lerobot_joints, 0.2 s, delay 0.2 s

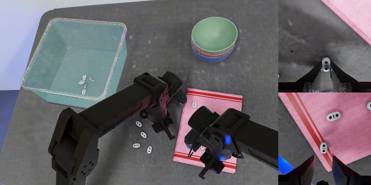R joints 46 98 65 -57 2 -6, 209 -98 50, 0 -1 -100, 78 -63 0, 25. L joints -35 120 90 -59 -2 25, 326 77 13, -1 1 -100, -87 -50 0, 11. Camera 2 -7 844, 47 17 -87, 7 -99 -15
{"right_j1.pos": 45.8, "right_j2.pos": 97.6, "right_j3.pos": 64.6, "right_j4.pos": -56.6, "right_j5.pos": 1.9, "right_j6.pos": -5.6, "right_grip.pos": 29, "left_j1.pos": -34.9, "left_j2.pos": 120.3, "left_j3.pos": 90.4, "left_j4.pos": -59.2, "left_j5.pos": -1.5, "left_j6.pos": 24.7, "left_grip.pos": 12}

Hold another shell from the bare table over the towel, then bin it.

{"right_j1.pos": 45.8, "right_j2.pos": 97.6, "right_j3.pos": 64.6, "right_j4.pos": -56.6, "right_j5.pos": 1.9, "right_j6.pos": -5.6, "right_grip.pos": 30, "left_j1.pos": -34.2, "left_j2.pos": 118.4, "left_j3.pos": 91.1, "left_j4.pos": -59.6, "left_j5.pos": 1.6, "left_j6.pos": 24.2, "left_grip.pos": 0}
